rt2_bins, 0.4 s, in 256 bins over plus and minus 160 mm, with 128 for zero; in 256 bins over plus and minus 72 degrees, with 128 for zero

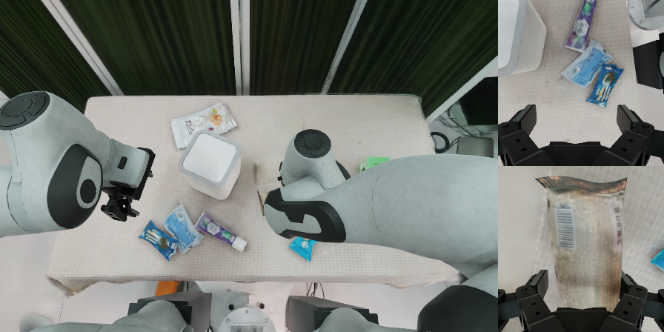R 376 -97 60, 0 -1 -100, -94 -35 0, 70. L 304 266 247, -3 -12 -99, -99 16 1, 85. Camera 129 21 876, 37 1 -93, 4 -100 1

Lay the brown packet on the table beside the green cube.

0 109 38 128 128 128 114 74 103 150 53 104 131 104 21
